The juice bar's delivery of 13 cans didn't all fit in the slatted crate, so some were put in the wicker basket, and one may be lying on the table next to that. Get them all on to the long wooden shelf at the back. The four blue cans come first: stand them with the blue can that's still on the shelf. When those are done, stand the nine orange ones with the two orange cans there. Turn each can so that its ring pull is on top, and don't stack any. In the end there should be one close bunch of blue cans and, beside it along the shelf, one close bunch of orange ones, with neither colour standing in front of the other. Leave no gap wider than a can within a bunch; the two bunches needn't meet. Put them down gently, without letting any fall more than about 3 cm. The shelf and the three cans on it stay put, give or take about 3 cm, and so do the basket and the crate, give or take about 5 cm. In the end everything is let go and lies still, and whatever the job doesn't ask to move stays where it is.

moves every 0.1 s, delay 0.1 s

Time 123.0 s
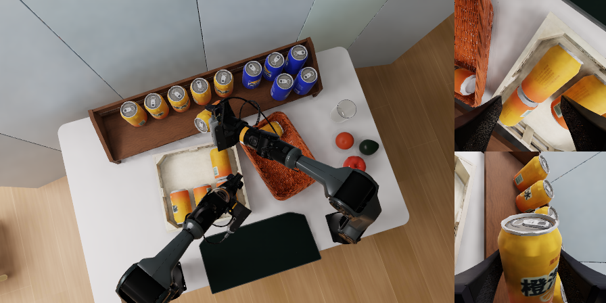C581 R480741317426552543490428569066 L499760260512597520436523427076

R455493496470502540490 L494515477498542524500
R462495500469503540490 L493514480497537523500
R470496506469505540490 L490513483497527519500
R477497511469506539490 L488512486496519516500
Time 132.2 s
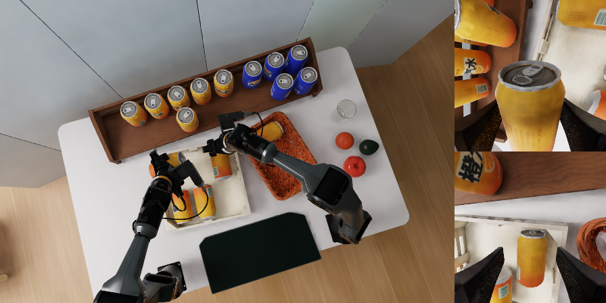C581 R491762294476597500594523524071 L449751287494586551557545431066

R502502475491500494500 L484492557528479470490
R500499485495500497500 L488490557529483467490
R499498490496499499500 L494488554530490465490
R499497491497499499500 L500487550530495462490
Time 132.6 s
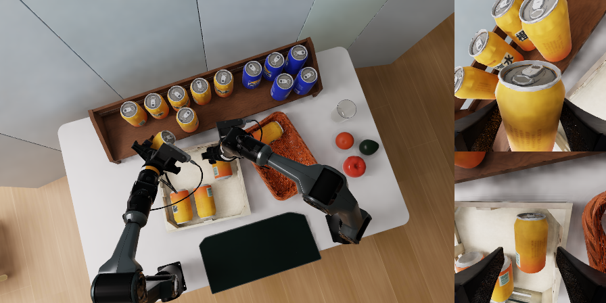C581 R491763290480598496595521522071 L442751305504568573584538461066

R499498492 L509485541530502461490
R500498492 L513483534530506461490
R500498493 L513483525528508464490
R500499495 L512483517527509468490
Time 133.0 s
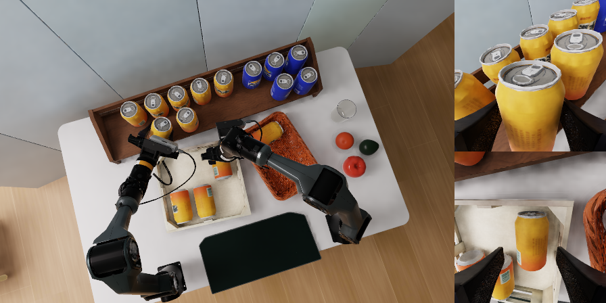C581 R491762289481598494595520522071 L444752316526541587594511467066

R499499497 L508490509521507477490
L505497505515504485490
L503497502510502492490
L501494502508501495490
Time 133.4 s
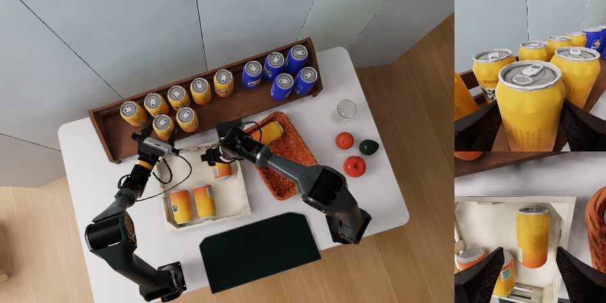C581 R491762288481598493595520522071 L446754318536523591593499464066

L500494501506501496490
L500494501505500497490
L499494500504500497490
L500494500504500497490
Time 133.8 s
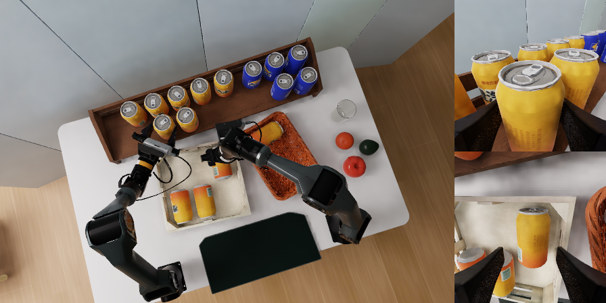C581 R491762288481598493595520522071 L447754319536521591593499463066

L499494500504500497490
L499494500504500497490
L500494500503500498490
L500494500
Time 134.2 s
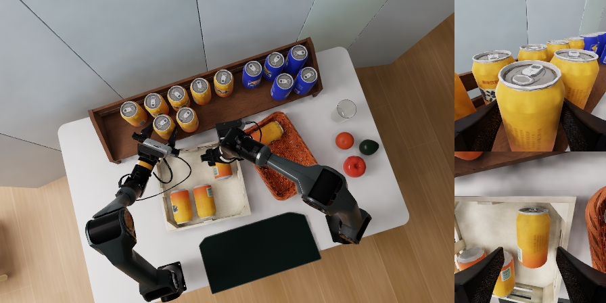C581 R491762288481598493595520522071 L446754319537519591593498463066

L500495500
L500495500
L500496500
L500498500
